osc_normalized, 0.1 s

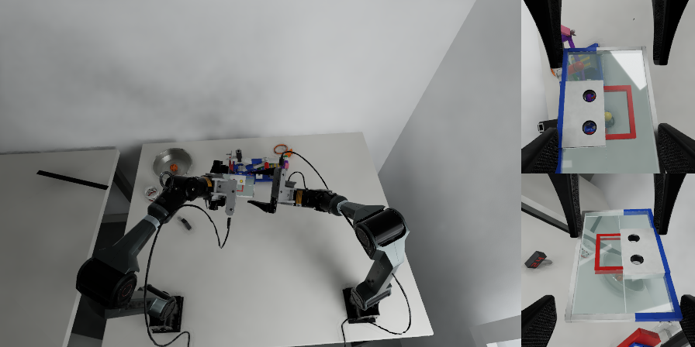R 322 16 210, 31 93 -18, 80 -15 58, 91. L 315 98 245, 48 -46 -75, -79 15 -60, 72. Camera -187 15 1029, 57 -2 -82, -4 -100 -1

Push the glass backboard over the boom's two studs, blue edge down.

[0.000, 0.000, 0.000, 0.000, 0.000, 0.000, -0.94, 0.000, 0.000, 0.000, 0.000, 0.000, 0.000, 0.34]
